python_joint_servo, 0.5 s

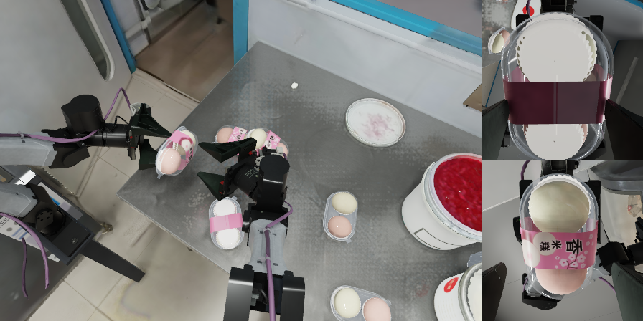R joints 25 100 50 35 -52 98, 309 7 207, 21 97 -16, -35 -8 -93, 87. L joints -13 72 25 36 41 -101, 286 103 208, 57 -80 -15, 35 7 93, 78. Camera 63 -255 823, 41 27 -87, 55 -83 0
right.servo_j([0.441, 1.737, 0.872, 0.607, -0.904, 1.702])
right.gripper.move(0.087)
left.servo_j([-0.229, 1.263, 0.428, 0.628, 0.711, -1.769])
left.gripper.move(0.078)

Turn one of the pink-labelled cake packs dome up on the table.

right.servo_j([0.532, 1.754, 0.897, 0.627, -0.809, 1.729])
left.gripper.move(0.072)
